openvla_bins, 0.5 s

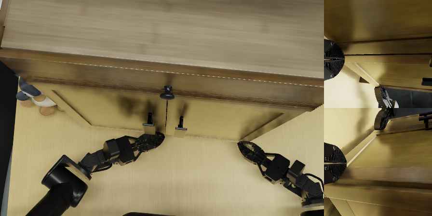R 257 122 1092, -75 -52 40, 63 -75 20, 0. L -5 97 1099, 90 -30 32, 38 89 -23, 0. Camera 1199, 0 -23 -97

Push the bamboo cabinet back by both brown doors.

130 121 129 128 127 127 0 130 123 128 128 128 127 0
